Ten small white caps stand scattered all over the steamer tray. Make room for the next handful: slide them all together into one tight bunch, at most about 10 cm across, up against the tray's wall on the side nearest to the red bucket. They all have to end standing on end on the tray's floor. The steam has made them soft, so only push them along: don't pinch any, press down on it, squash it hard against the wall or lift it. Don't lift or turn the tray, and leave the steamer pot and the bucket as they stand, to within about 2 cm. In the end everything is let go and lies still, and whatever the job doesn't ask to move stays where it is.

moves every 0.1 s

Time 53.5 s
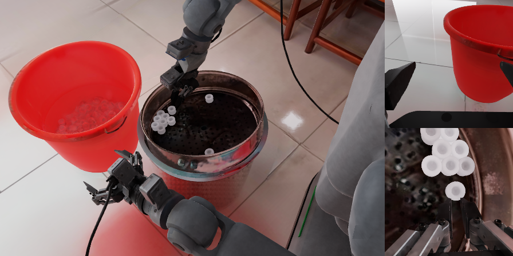C555 R485697406472594482424490564012e556552436 L443679348424528558560495580101e578670258

R493501496500500501500
R493501496
R494501496500500501500
R499501500500500501506
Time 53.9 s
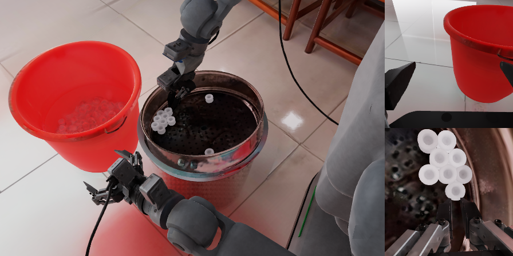C555 R483697405471594482424489564013e556553436 L443679348424528558560495580101e578670258

R503500504500500501506
R505487507500500500505
R503473509
R511478512502495496500e514485502
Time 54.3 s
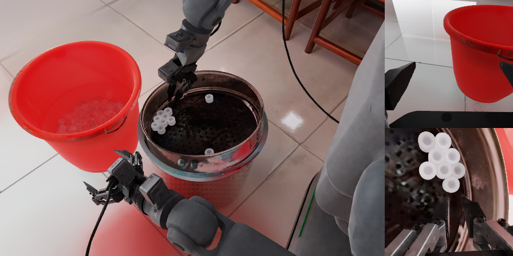C555 R484692407471594482424489565018e559550437 L443679348424528558560495580101e578670258

R523492513504490491500e506490499
R526498513504489490494
R523497515505488491494
R524498515506488491495
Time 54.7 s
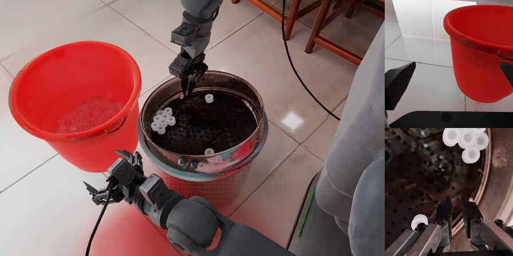C555 R496690413489598485413498549013e560545435 L443679348424528558560495580101e578670258

R524497513507488491500
R523497512506488492500
R519498510505490494500e500497498
R517499508505492495500e502500502
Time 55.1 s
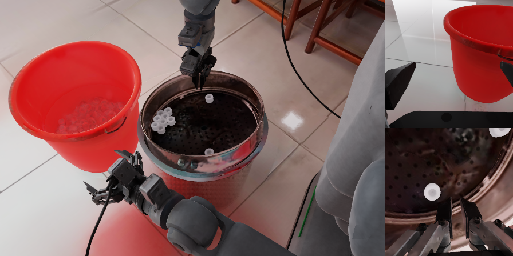C555 R504689418501600493406503534012e559542431 L443679348424528558560495580101e578670258

R510500501502496497500
R508500500502496497500
R508499503503495497500
R508499503503495498500e502501502
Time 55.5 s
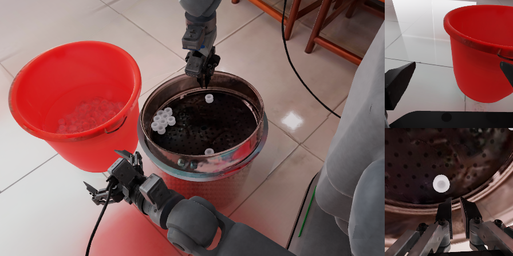C555 R508689419505600497404506528012e559541431 L443679348424528558560495580101e578670258

R508500503502496498500e504502506
R508500500501497498500
R508501501502497498500
R508500502502496497500
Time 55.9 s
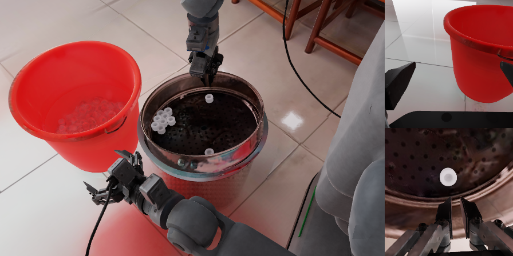C555 R511689420508600500403508524012e560542432 L443679348424528558560495580101e578670258

R505500502502497498500
Re503503506
Re504504507
R501501497
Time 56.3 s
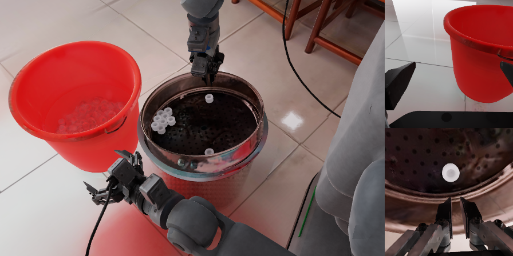C555 R511688421509600501403508522012e560542432 L443679348424528558560495580101e578670258

R501501498
R501501499
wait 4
R502513496499501500500
R504525492
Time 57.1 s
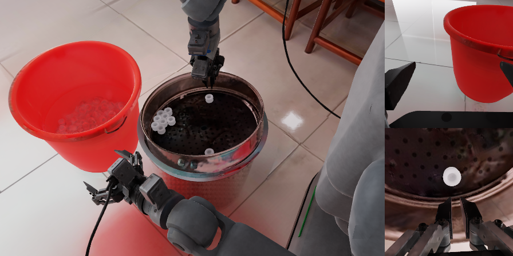C555 R512692419509600501403509522012e559544433 L443679348424528558560495580101e578670258

R504520493
R500509495e499509506
R497502495495500500500e505509510
R498500494491501499500
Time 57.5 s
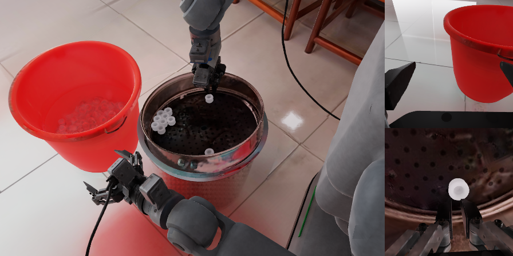C555 R513696416510599497403510522012e558548435 L443679348424528558560495580101e578670258

R495499496492504500500
R493499494493506500500
R493500493494507501500
R493500494495507501500
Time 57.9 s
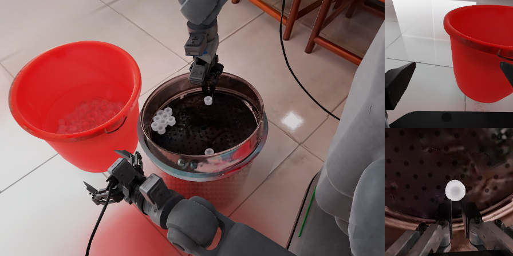C555 R511696413510598485405514528012e560551439 L443679348424528558560495580101e578670258

R494500494496507501500
R494499494496507502500
R494499494496508502500
R495500494495509501500
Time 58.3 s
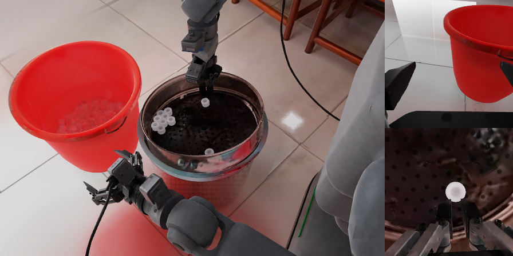C555 R509695411506598480408514537012e562553442 L443679348424528558560495580101e578670258

R495500493495509501500
R493500495496509502500
R492500495497510502500
R493500493497511501500
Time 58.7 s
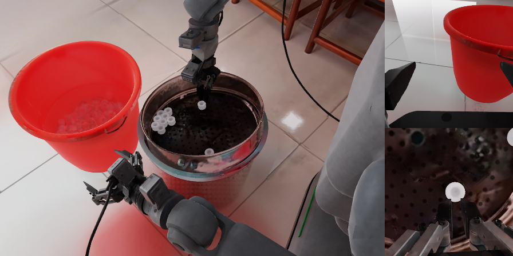C555 R507696409501596473414515550012e565555445 L443679348424528558560495580101e578670258

R494500492498511501500
R493500492499512500500
R493500491498513500500
R491501492497513501500
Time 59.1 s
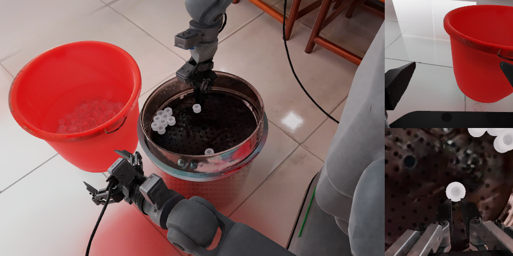C555 R504696406495595471425516564012e567557447 L443679348424528558560495580101e578670258

R492501493498514501500
R491501493498514502500
R491500492499514501500e497496497
R492501494501515499500e491492491
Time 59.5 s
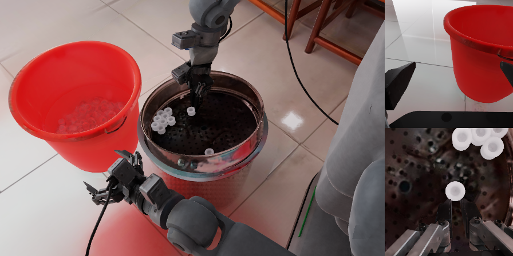C555 R500696403487595471441516579012e568559448 L443679348424528558560495580101e578670258

R490500496502513499500
R490501497502513499500
R489501495502514499500e487493488
R489501493502514498500e483490484
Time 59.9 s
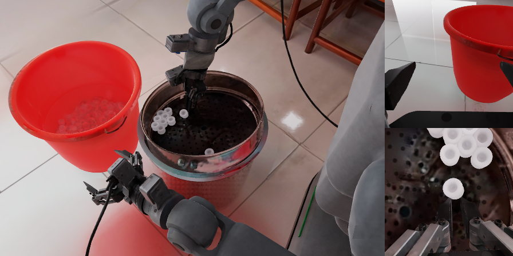C555 R496697401484596476459516590012e564557444 L443679348424528558560495580101e578670258

R488501498503513499500
R487501500503513499500
R487501498502512499500e485494485
R485501498502512499500e483493483
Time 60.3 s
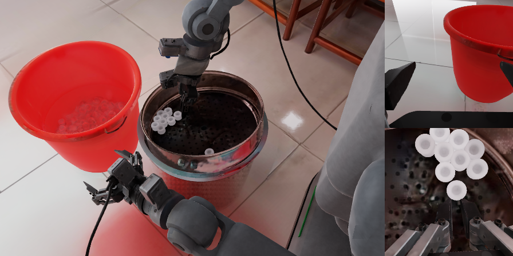C555 R492697399482597482477514596012e558555440 L443679348424528558560495580101e578670258

R487500504503509500500
R490500504502506500500
R497498502500504500506
R503497502500501500506
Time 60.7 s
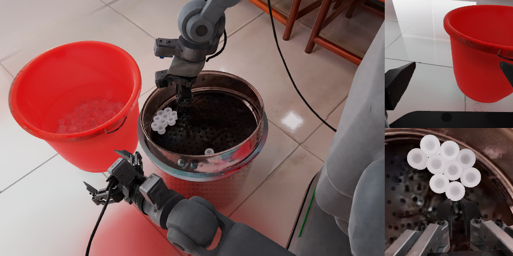C555 R490697400482597485484512598015e556554437 L443679348424528558560495580101e578670258

R505484504500500500505e507482496
R504471506e512472493
R507476494500508499500
R514488479498515497500
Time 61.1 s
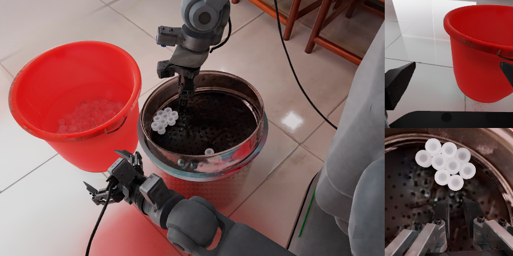C555 R493689399482597486493513599018e559547436 L443679348424528558560495580101e578670258

R518494469497516495494
R516493470497516496494
R515493471497516497495e506507509
R516494471496516497500e523550546
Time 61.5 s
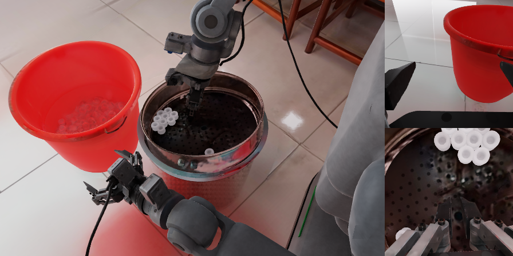C555 R500687388484598487519516597013e561551438 L443679348424528558560495580101e578670258

R517494468495517497500
R517494464493518497500
R517493461493517498500
R516493463493517499500
